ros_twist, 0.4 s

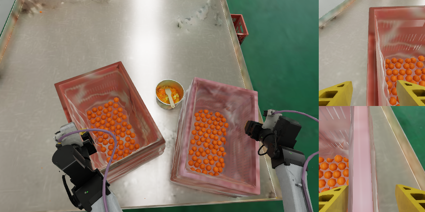R 401 -294 227, 67 -20 -71, -29 -96 0, 49. L 353 421 281, 80 39 -45, 44 -90 0, 48. Camera 147 199 941, 43 -11 -89, -4 -99 10

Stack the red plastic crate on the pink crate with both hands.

right_twist: {linear: {x: 0.015, y: 0.042, z: 0.139}, angular: {x: -0.04, y: -0.19, z: 0.21}}
right_gripper: {position: 0.050}
left_twist: {linear: {x: 0.000, y: 0.000, z: -0.001}, angular: {x: 0.00, y: 0.00, z: 0.00}}
left_gripper: {position: 0.049}
